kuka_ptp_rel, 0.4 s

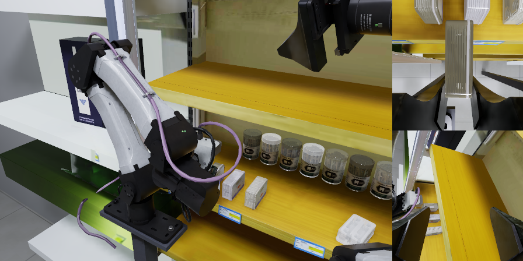R joints 39 38 77 -42 -33 -31, 101 -53 445, 32 95 -4, 83 -26 49, 83. L joints -99 60 24 -63 -49 -103, 90 121 46, 76 -1 -65, 0 -100 2, 29. Camera -388 -174 499, 76 49 -43, 54 -84 0

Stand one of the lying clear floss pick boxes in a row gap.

R: PTP_REL {A1 -1.44, A2 -0.05, A3 -0.20, A4 0.22, A5 -2.09, A6 -0.23}
R: GRIP(83.6)
L: PTP_REL {A1 0.02, A2 0.25, A3 -0.14, A4 0.24, A5 -0.01, A6 0.01}
L: GRIP(18.2)
